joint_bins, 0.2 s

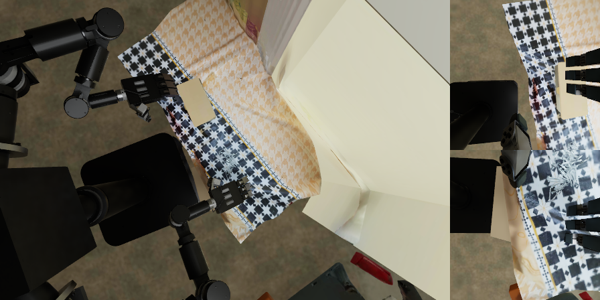R joints -32 73 -13 -82 -2 87 102, 461 -140 46, -42 5 -91, -69 63 35, 114, tips -112 -42 144, -159 -169 123, -134 -192 125, -107 -211 122. L joints -158 -61 30 135 2 -126 64, 323 285 162, -37 -9 -92, 71 62 -34, 114, tips -113 42 144, -161 173 125, -135 195 125, -108 213 118. Camera 519 -35 1200, 2 4 -100, 93 -37 0

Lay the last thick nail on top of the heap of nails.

132 116 121 116 126 118 129 255 128 128 128 128 128 128 128 128 128 128 128 128 128 128 128 128 128 128 128 255 128 128 128 128 128 128 128 128 128 128 128 128
